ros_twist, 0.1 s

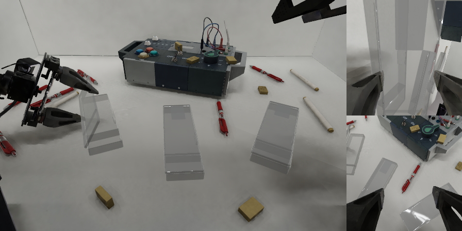R 212 -163 255, 60 41 -69, 49 -87 -9, 68. L 284 211 61, 32 -77 -56, 21 -51 83, 67. Camera -104 13 312, 81 0 -59, -1 -100 0

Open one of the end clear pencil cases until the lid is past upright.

right_twist: {linear: {x: 0.000, y: 0.000, z: 0.000}, angular: {x: 0.00, y: 0.00, z: 0.00}}
right_gripper: {position: 0.068}
left_twist: {linear: {x: -0.002, y: 0.017, z: 0.054}, angular: {x: 0.46, y: 0.23, z: 0.03}}
left_gripper: {position: 0.068}
